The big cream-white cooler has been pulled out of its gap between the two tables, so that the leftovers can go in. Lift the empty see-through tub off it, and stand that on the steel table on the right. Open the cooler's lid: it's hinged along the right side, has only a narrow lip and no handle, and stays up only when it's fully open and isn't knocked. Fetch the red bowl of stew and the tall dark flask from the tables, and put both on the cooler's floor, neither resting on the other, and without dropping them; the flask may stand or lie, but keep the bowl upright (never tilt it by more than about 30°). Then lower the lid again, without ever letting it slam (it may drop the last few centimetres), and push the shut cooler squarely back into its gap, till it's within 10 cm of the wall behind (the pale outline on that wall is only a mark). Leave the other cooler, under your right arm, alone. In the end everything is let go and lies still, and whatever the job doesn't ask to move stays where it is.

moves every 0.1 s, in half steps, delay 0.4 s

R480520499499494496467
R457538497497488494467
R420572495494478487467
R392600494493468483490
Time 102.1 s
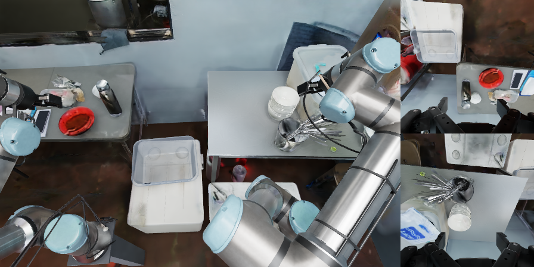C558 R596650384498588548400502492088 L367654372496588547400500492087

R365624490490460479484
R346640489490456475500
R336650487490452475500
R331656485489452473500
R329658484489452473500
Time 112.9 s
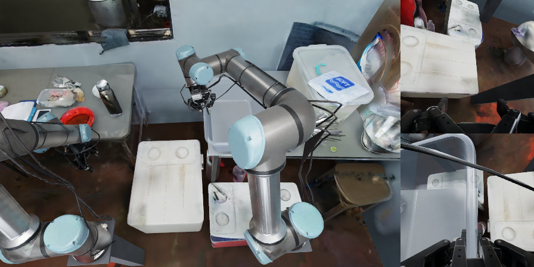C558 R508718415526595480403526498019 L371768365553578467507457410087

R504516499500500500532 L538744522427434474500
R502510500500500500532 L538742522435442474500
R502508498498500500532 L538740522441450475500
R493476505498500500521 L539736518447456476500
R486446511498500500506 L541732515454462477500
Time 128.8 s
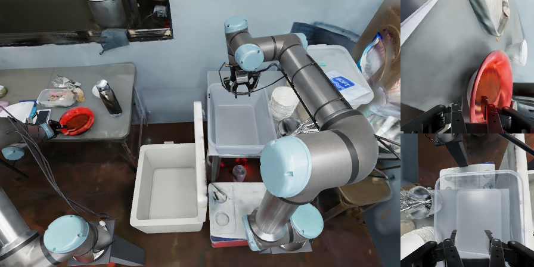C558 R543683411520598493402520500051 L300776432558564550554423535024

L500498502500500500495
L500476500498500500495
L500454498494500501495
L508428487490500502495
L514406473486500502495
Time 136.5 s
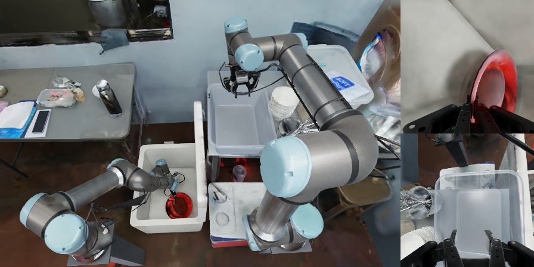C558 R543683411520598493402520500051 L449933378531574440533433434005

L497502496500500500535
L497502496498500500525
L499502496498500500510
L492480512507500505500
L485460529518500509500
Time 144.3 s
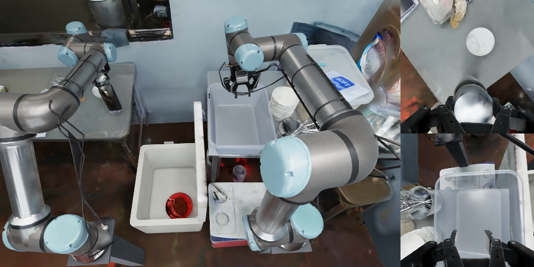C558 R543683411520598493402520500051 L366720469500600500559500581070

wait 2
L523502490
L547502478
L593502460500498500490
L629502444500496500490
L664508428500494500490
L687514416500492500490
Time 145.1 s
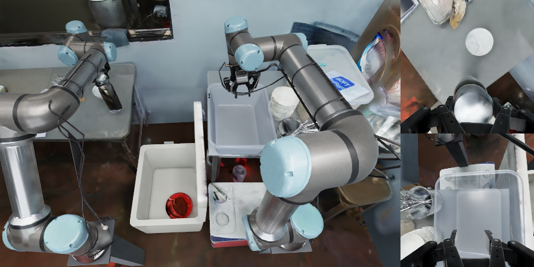C558 R543683411520598493402520500051 L367719468500600500559500581070

L697536406498490500490
L701558402498488500490
L684598400500484500490
L668632401500482500490
L637670408500480500490
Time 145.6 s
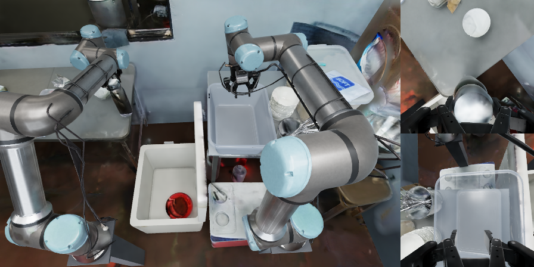C558 R543683411520598493402520500051 L389720459500600500557500582070

L608698415500478500490
L579720424500478500490
L557738430498478500490
L542746434498478500490
L534750436498478500490
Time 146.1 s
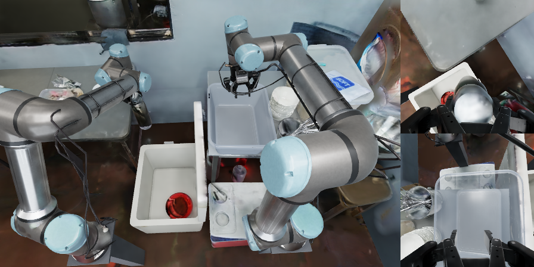C558 R543683411520598493402520500051 L415738445500600500549500587070

L528752437498476500490
L526752437500476500490
L518752440500476500490
L513752443500476500490
L503752447500476500490
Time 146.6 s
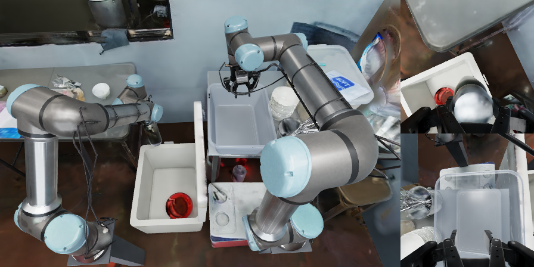C558 R543683411520598493402520500051 L423774436500600500539500592070

L494752450498476500490
L483750456498474500490
L473748462498474500490
L464746467500474500490
L455744471500474500490
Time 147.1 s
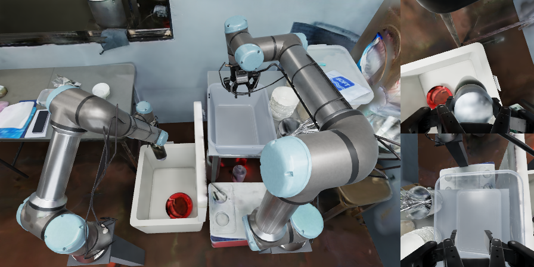C558 R543683411520598493402520500051 L425811428500600500527500596070

L445740475500472500490
L440738478500472500490
L440726480500474500490
L442716479498474500490
L453684484498480500490
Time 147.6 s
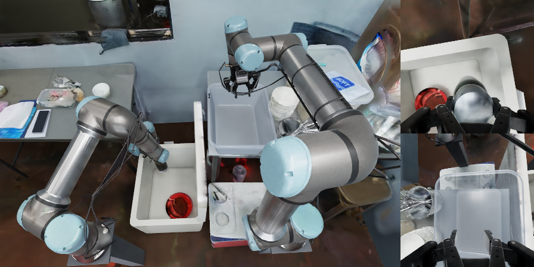C558 R543683411520598493402520500051 L421847424500600500514500599070

L463656486498486500490
L476618490500490500490
L485590492
L491560493
L493538495
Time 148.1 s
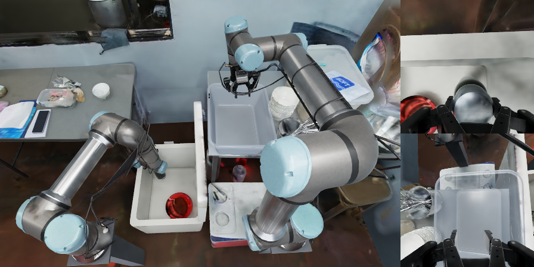C558 R543683411520598493402520500051 L414879421500600500501500600070

L495522495
L495512495
L495506497
L497502496
hold
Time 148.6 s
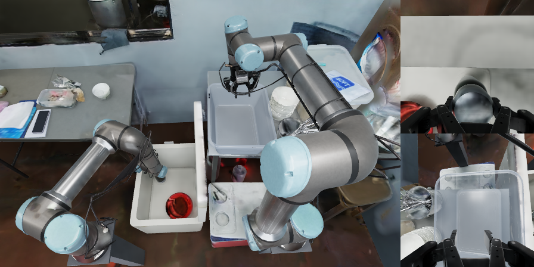C558 R543683411520598493402520500051 L412889421500600500499500600070

hold
hold
L500498500498500500517
L500496500498500500517
L500498498498500500517
L500498498500502500517
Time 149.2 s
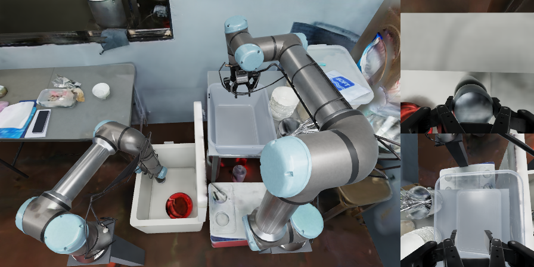C558 R543683411520598493402520500051 L412890420500600500499500600070

L500470498500502500517
L502442498
L505390495
L510348496
L524308476
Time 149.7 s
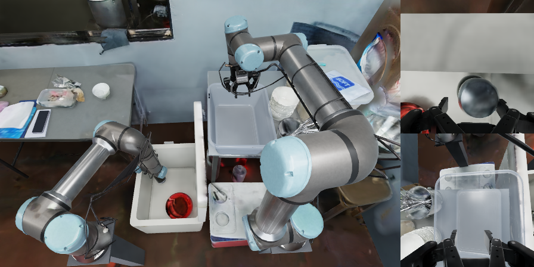C558 R543683411520598493402520500051 L411890420500600499499501600087

L539280457
L556266432500512500500
L567260414500522500500
L576262394500540500500
L582268381500556502500
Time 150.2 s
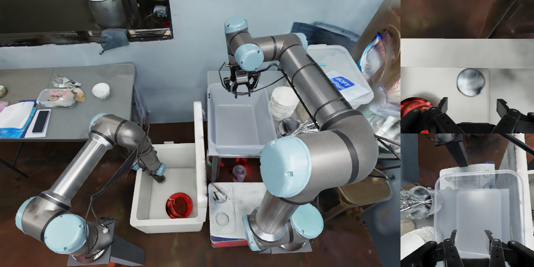C558 R543683411520598493402520500051 L413871419500600499499501600087

L586272370500570502500
L589276366500578502500
L589278362500582502500
L588280360500586502500
L588280360500586502500
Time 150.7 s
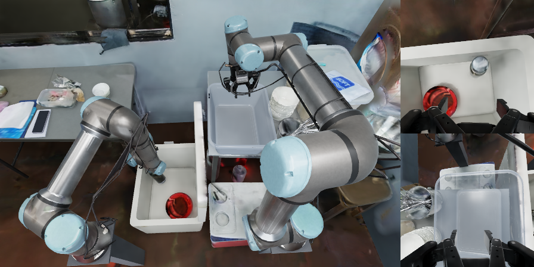C558 R543683411520598493402520500051 L424836405499600499517501599087

L588282358502586502500
L588282358502586502500
L588282358502586502500
L586284358500588502500
L586284358500588502500
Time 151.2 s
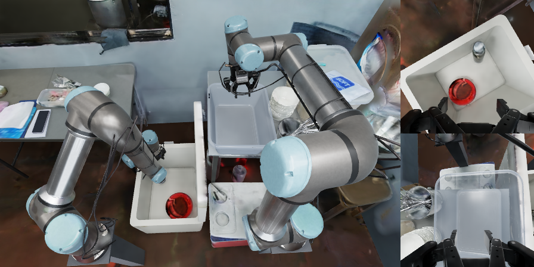C558 R543683411520598493402520500051 L438803385498600500557501582087

L586284358500588502500
L586284356500586502500
L596292360500582502500
L609300362500576502500
L637324374500562502500
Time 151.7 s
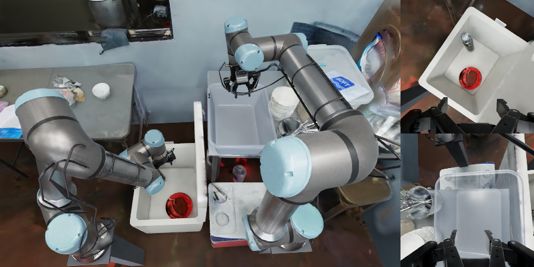C558 R543683411520598493402520500051 L452770364498600502587501549087

L661346384500548502500
L682380397500532502500
L698410408502518500500
L674470426502510500500
L648524441
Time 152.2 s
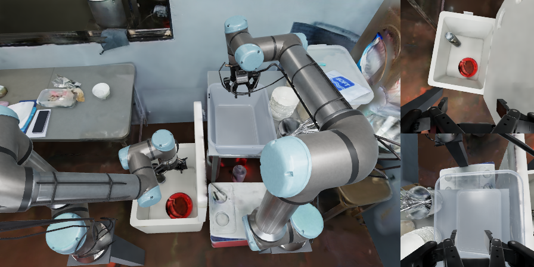C558 R543683411520598493402520500051 L470741345498600502599502513087

L601566459
L562594473
L534598484
L515594491
L503570495
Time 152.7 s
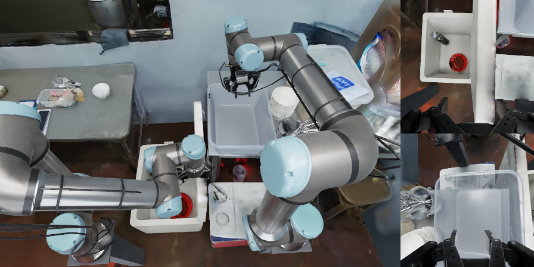C558 R543683411520598493402520500051 L495734334498600503600502505087

L499546496
L498526498
L498514498
L498506498
L498502498
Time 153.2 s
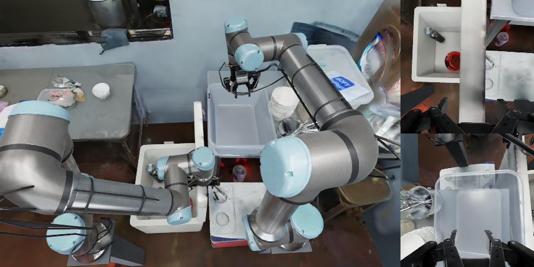C558 R543683411520598493402520500051 L500747332498600503600502505087

hold
hold
hold
hold
hold
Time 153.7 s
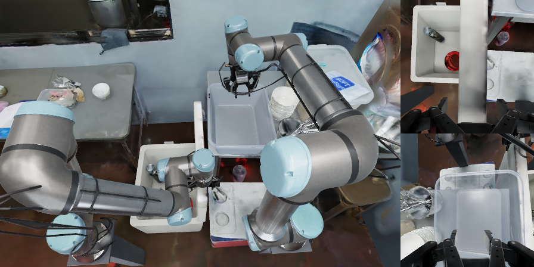C558 R543683411520598493402520500051 L500749332498600504600502504087

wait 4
L477504498497500494475
L455506497494500489475
L423512499491500481475
L398516499488500476490
L373524505485502470487
L353530508482504466500
L334542513480506463500
L320550518477508461500
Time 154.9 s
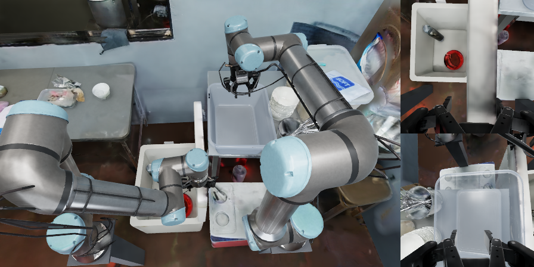C558 R543683411520598493402520500051 L494750332503600501600497504062

L313564521477512459500
L309572522477514457500
L309586524478516455500
L311594523478516453500
L318606524481516448500
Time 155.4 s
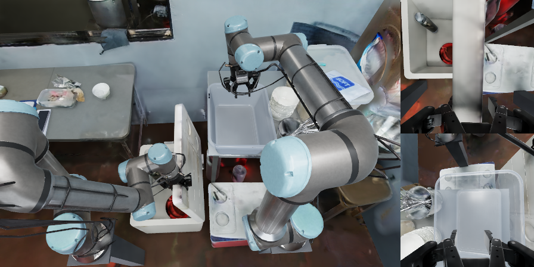C558 R543683411520598493402520500051 L470756334520597490598480503062

L324614525483514446500
L332624528489512443500
L341632528492510440500
L351644533496508440500
L358652534500504439500
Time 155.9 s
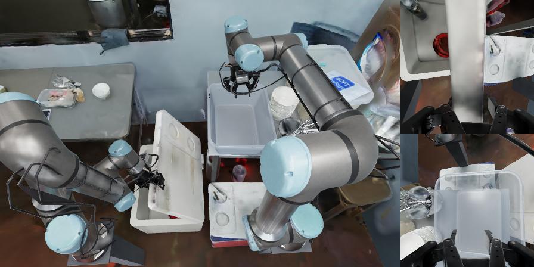C558 R543683411520598493402520500051 L442771338541588476591458499062

L368664536502502439500
L376672537504500439500
L390680536504500440500
L399686537504500440500
L413690539507498444500
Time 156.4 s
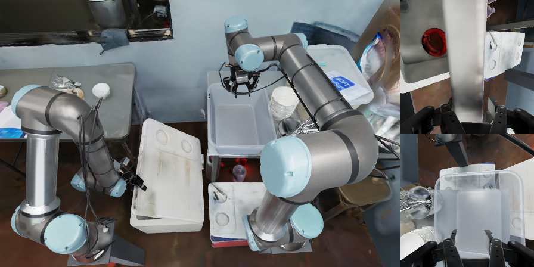C558 R543683411520598493402520500051 L419792343563572470574433497062

L421692539508496448500
L433688537509492454500
L441684538510488462500
L455666534511488468500
L464652530510488474500
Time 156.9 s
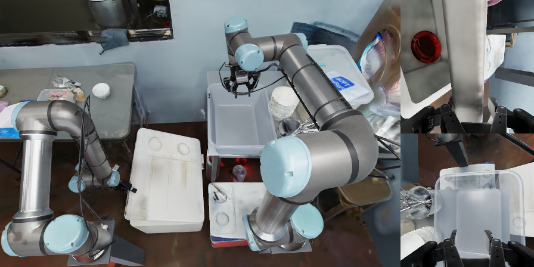C558 R543683411520598493402520500051 L403819349581550470551414495062

L475626522509490478500
L483604517507492483500
L488572512504494487500
L493546507503496491500
L474524502
